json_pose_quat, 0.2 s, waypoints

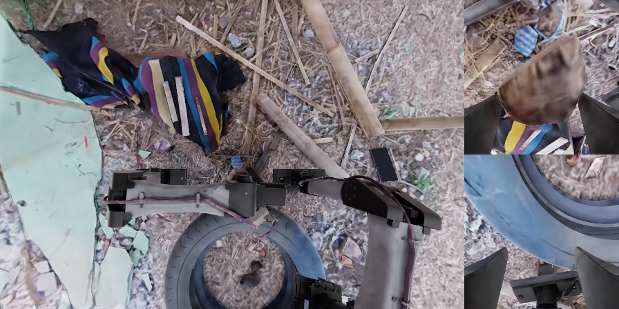R -297 -237 300, -33 7 -94, 24 97 -1, 73. L -1 -25 237, -9 -9 -99, -60 80 -2, 80. Camera 53 3 854, 7 -1 -100, 0 -100 1
{"right": {"position": [-0.297, -0.237, 0.300], "rotation": [0.170, -0.121, -0.978, -0.016], "gripper": 0.073}, "left": {"position": [-0.001, -0.025, 0.237], "rotation": [0.058, 0.317, -0.946, 0.030], "gripper": 0.080}}

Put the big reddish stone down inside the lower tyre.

{"left": {"position": [-0.042, -0.024, 0.254], "rotation": [0.072, 0.303, -0.949, 0.041], "gripper": 0.061}}
